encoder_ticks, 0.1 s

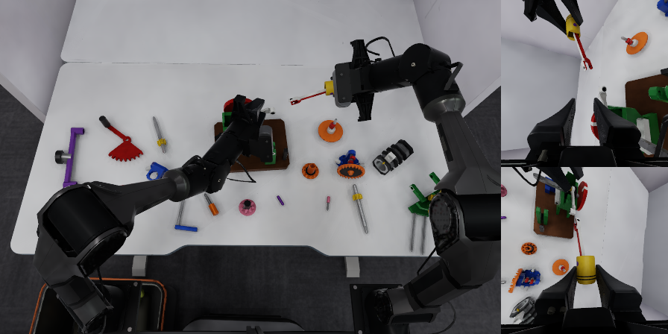R joints 5 105 -95 24 58 -110, 458 -201 235, 41 39 -82, 85 15 50, 32. L joints -42 110 -58 -24 -35 91, 417 -24 198, 85 -48 -23, -32 -11 -94, 31. Camera -1 3 849, 39 -1 -92, 1 -100 2
2103,3247,966,2316,2710,800,32,1575,3300,1385,1779,1644,3087,31

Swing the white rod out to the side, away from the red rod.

2104,3250,969,2322,2710,797,0,1547,3333,1340,1663,1668,3161,32
